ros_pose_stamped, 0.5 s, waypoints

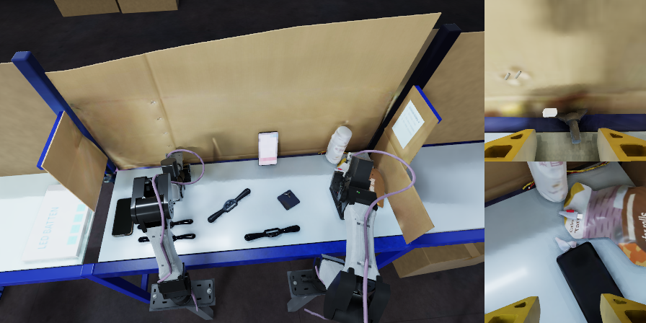R 276 -342 179, 64 -27 -72, -39 -92 0, 37. L 497 258 12, 84 0 -54, 0 -100 0, 38. Camera -158 28 970, 57 -3 -82, -8 -100 -2
right_pose: {position: {x: 0.2756, y: -0.3422, z: 0.1794}, orientation: {x: 0.908, y: -0.185, z: 0.367, w: 0.076}}
right_gripper: {position: 0.0373}
left_pose: {position: {x: 0.4970, y: 0.2580, z: 0.0120}, orientation: {x: -0.877, y: -0.001, z: -0.481, w: 0.001}}
left_gripper: {position: 0.0379}

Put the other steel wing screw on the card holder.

right_pose: {position: {x: 0.2751, y: -0.3407, z: 0.1886}, orientation: {x: 0.909, y: -0.171, z: 0.373, w: 0.070}}
right_gripper: {position: 0.0379}
left_pose: {position: {x: 0.4993, y: 0.2552, z: 0.0041}, orientation: {x: -0.880, y: -0.002, z: -0.476, w: -0.002}}
left_gripper: {position: 0.0372}
